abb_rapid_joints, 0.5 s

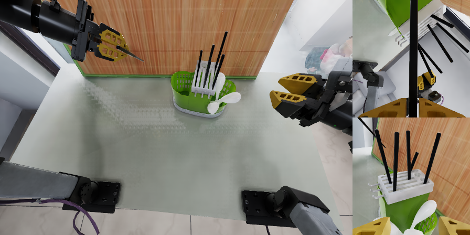R joints -15 49 36 -4 -66 -22, 266 -226 278, 62 78 -12, 79 -60 12, 34. L joints -7 96 111 -84 51 -69, 316 141 332, 12 -80 -58, 74 -32 59, 5. Camera 58 -1 551, 41 5 -91, 6 -100 -3
T_ROB_R: MoveAbsJ [-14.5,49.1,36.0,-3.6,-65.6,-22.3], vmax, fine, tool0;
T_ROB_R: g_MoveTo 34.1;
T_ROB_L: MoveAbsJ [-7.1,96.4,111.0,-83.8,51.5,-68.6], vmax, fine, tool0;
T_ROB_L: g_MoveTo 5.5;

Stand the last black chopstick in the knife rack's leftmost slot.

T_ROB_R: g_MoveTo 34.2;
T_ROB_L: MoveAbsJ [-22.5,108.7,137.3,-74.7,61.4,-113.3], vmax, fine, tool0;
T_ROB_L: g_MoveTo 0.0;
